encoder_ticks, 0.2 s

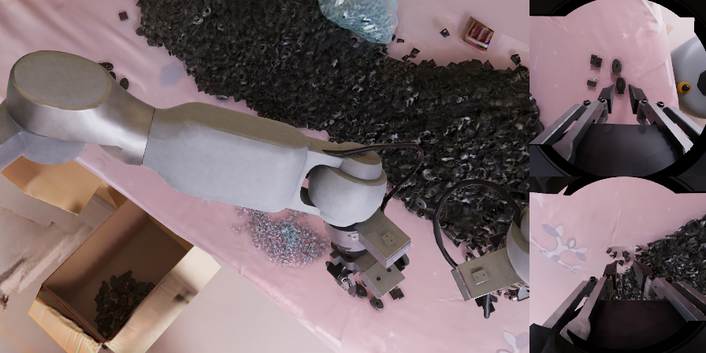R joints 28 42 -82 79 -17 17 -57, 590 -311 80, 24 -3 -97, 58 81 11, 30. L joints -11 -87 68 -64 -22 34 55, 470 -151 16, -8 -27 -96, -96 29 0, 27. Camera 189 -161 953, 35 24 -91, 57 -82 0
2365,2529,1120,2943,1851,2237,1403,30,1926,1055,2820,1324,1802,2439,2676,27

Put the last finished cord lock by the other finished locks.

2365,2529,1120,2943,1851,2237,1403,31,1930,1051,2822,1330,1803,2437,2674,0
